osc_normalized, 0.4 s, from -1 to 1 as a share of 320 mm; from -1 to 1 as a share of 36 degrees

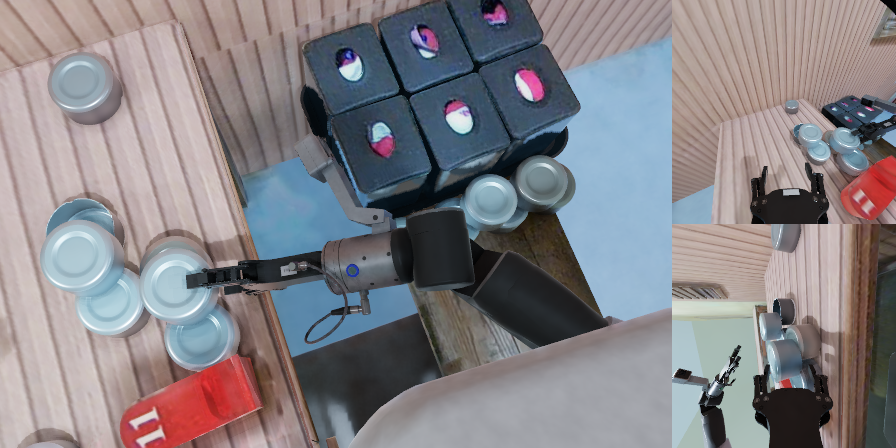R 286 159 77, 20 90 -37, -8 -37 -93, 70. L 262 435 185, 77 -28 -57, -36 -93 -3, 70. Camera 128 73 862, 22 -8 -97, -32 -95 0

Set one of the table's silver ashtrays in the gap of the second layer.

[0.007, 0.026, 0.000, 0.001, 0.000, 0.000, -0.89, 0.000, 0.000, 0.000, 0.000, 0.000, 0.000, -1.00]
